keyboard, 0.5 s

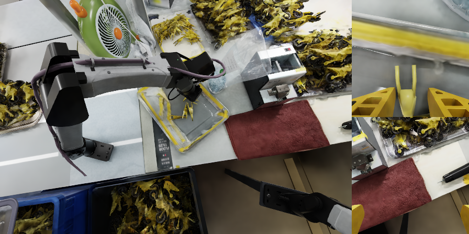R 479 237 93, 12 88 45, 97 -1 -23, 94. L 30 523 256, 20 95 24, 75 1 -66, 30. Camera 540, -7 96 26, 100 7 0

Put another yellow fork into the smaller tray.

L> x5
